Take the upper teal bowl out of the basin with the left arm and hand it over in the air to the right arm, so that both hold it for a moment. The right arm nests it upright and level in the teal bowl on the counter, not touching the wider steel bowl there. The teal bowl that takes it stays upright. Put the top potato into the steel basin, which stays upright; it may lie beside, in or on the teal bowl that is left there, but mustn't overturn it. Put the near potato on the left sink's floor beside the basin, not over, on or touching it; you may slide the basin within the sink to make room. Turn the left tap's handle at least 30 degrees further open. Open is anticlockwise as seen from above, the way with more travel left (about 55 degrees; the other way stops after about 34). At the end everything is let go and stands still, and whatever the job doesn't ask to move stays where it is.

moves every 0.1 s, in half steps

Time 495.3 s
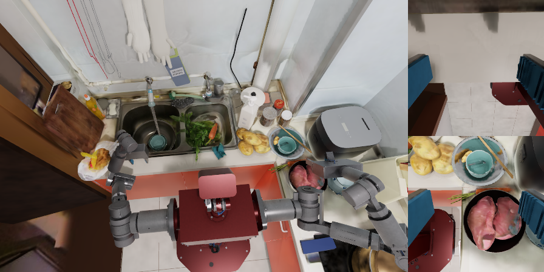C562 R621725338495583556600501508075e652689245 L407792365500600498600500507075e386762329

L499502512502500502488
L494504522506500504488
L492508548512500507484e474474502
L491512569515502511487e475468506
L485514593519502515483
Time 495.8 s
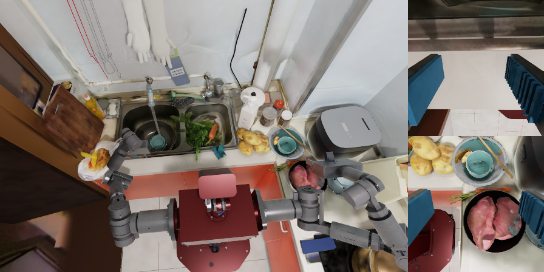C562 R621725338495582556600500508075e652689245 L407795377494600507600505506050e384758330

L487518613523502518487
L487524617525502518488
L487530613525502516492
L488544597523502516490
L490556583519502514492
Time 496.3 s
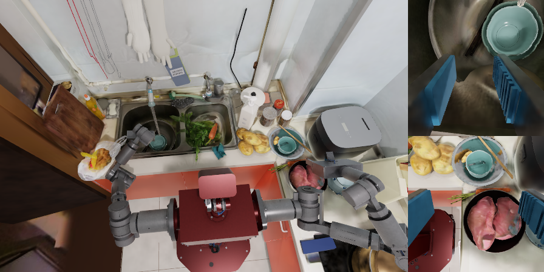C562 R621725338495582556600500508075e652689245 L405803406481594529598518506031e388757334

L489572563515502511491
L490582551513502509493
L491586541509500509493
L491586537509500509495
L492574531508502507500
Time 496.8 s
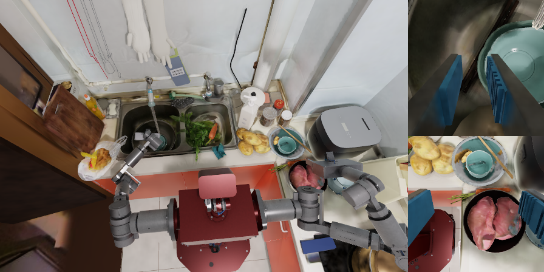C562 R621725338495582556600500508075e652689245 L405824419475589539597524507021e393764332

L492560525506502506500
L491540517504500504500
L491524509
L490512503
L492504499
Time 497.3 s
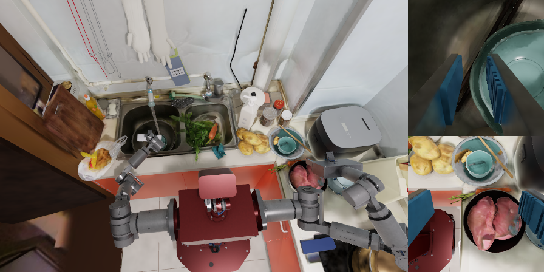C562 R621725338495582556600500508075e652689245 L405832422474587542596525507021e397766332

L492500499
L490500499
L490500499
L490500497
L494500500
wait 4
L502504494502500500500
L507508488
L509514487
L509518487500500502500
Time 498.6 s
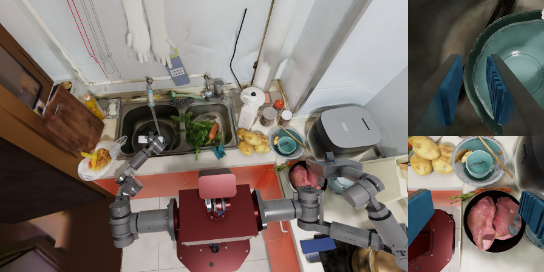C562 R621725338495582556600500508075e652689245 L406834420474587542596526507021e396768331

L505520492
L500520498
L500516500
L500512500
L496504500500500500479
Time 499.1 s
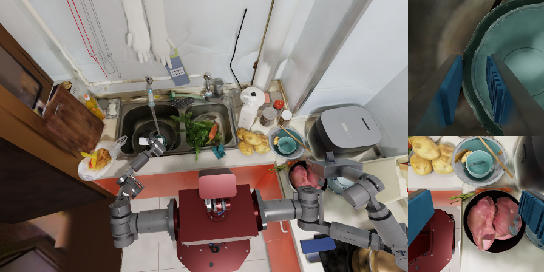C562 R621725338495582556600500508075e652689245 L405837420473586542596527507014e397769330

L490500499500500500479
L494500498500500500494
L500502498500500500494
L500502500500498500494
hold
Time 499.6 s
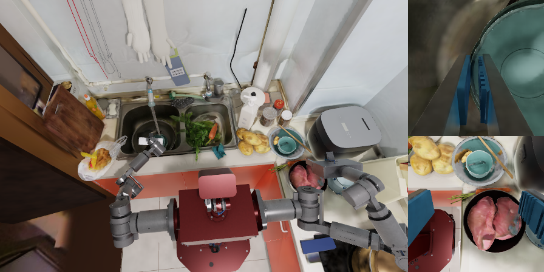C562 R621725338495582556600500508075e652689245 L405837420473586543596527508007e397769330

hold
hold
L498492498
L500484498
L500468500
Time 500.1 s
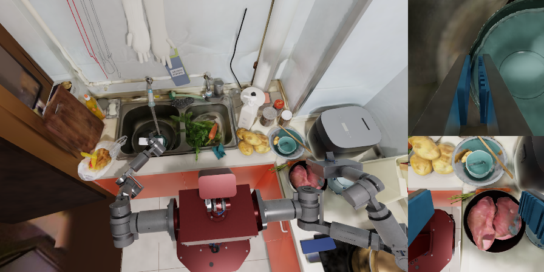C562 R621725338495582556600500508075e652689245 L406836419473587542596526507007e396769330

Re521510518 L500454502
R494502504498500500495e520504522 L502432498502504500494
R486506505498498502495 L504418494500508500494
R469512512496498504493 L507406488500516500494
R452518518494498506494 L512398481502522498494
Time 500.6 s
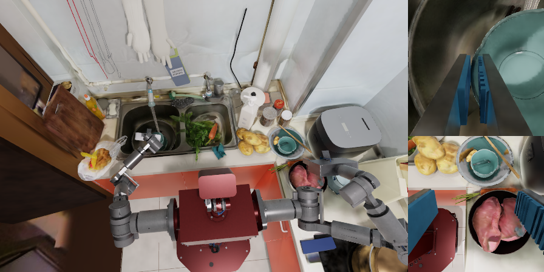C562 R616727340493584554600503509067e653686249 L407816417477587545596526498007e390763331

R432528525487498507492 L516396471500530500494
R417534530485498509494 L521392465500536500494
R409538533483496511492 L527394464502538500494
R405540535483496511494 L529396462502540500494
R403540537483496511492 L547414463500540500494
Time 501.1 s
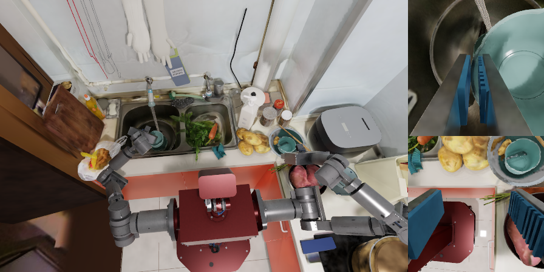C562 R593736348483589542599513511055e642665264 L414789407493586550590527466007e380754331

R403542535483496511494 L563430467500538500494
R403542533483496511492 L585452470500536500494
R403540535483496511494 L598468473500536500494
R401540535481496513492 L612480473500536498494
R401540533481496513494 L618486475500534498494
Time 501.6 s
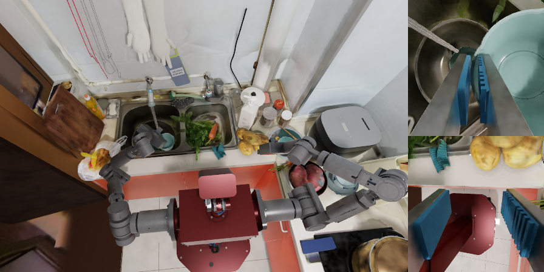C562 R568746358472592528596525512043e627652291 L438779399510586549574527438007e385749336

R401542533483496511492 L620490475500534500494
R401542533483496511494 L620490475502534500494
R401540531481496513492 L620490473502534500494e576510526
R399540530481494513494 L620490473500534500494e584512525
R401540531481496513492 L620490475500532498494
